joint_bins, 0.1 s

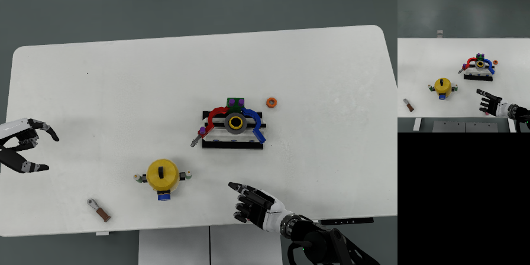R joints -2 -17 54 124 -29 -44 -44, 295 -50 111, 72 69 6, 18 -9 -98, 30, tips -42 125 188, -45 174 205, -49 122 152, -69 128 142, -89 134 133. L joints -84 78 15 -73 54 -47 -29, 348 347 220, -23 -83 -51, 97 -14 -20, 60, tips 37 84 198, 40 174 210, 44 111 155, 66 115 148, 87 119 142. Camera 158 27 959, 30 0 -95, 0 -100 0

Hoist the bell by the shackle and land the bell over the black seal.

126 128 131 127 136 130 128 95 128 128 128 128 128 128 128 128 128 128 128 128 128 128 128 128 128 128 128 128 128 128 157 128 128 128 128 128 128 128 128 128 128 128 128 128 128 128
